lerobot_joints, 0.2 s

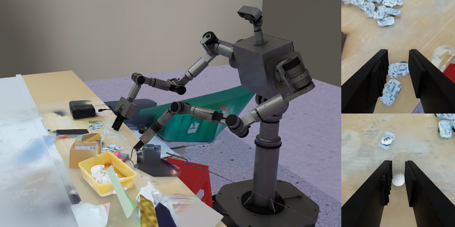R joints 155 -76 -72 -62 9 78 -5, 643 -312 18, 52 8 -85, 14 -99 0, 18. L joints 11 97 -46 -46 -23 53 -27, 592 -23 21, 51 -40 -76, -63 -78 -1, 28. Camera 1035 1682 831, -32 -88 -34, -94 34 0
{"right_j1.pos": 155.0, "right_j2.pos": -75.8, "right_j3.pos": -71.6, "right_j4.pos": -61.9, "right_j5.pos": 9.4, "right_j6.pos": 78.3, "right_j7.pos": -4.7, "right_grip.pos": 25, "left_j1.pos": 10.9, "left_j2.pos": 97.2, "left_j3.pos": -45.5, "left_j4.pos": -46.0, "left_j5.pos": -22.6, "left_j6.pos": 52.7, "left_j7.pos": -27.2, "left_grip.pos": 39}

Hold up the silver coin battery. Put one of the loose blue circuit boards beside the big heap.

{"right_j1.pos": 157.4, "right_j2.pos": -75.6, "right_j3.pos": -68.9, "right_j4.pos": -62.2, "right_j5.pos": 10.8, "right_j6.pos": 83.0, "right_j7.pos": -2.0, "right_grip.pos": 6, "left_j1.pos": 10.4, "left_j2.pos": 96.0, "left_j3.pos": -45.1, "left_j4.pos": -49.5, "left_j5.pos": -22.4, "left_j6.pos": 54.4, "left_j7.pos": -25.5, "left_grip.pos": 24}
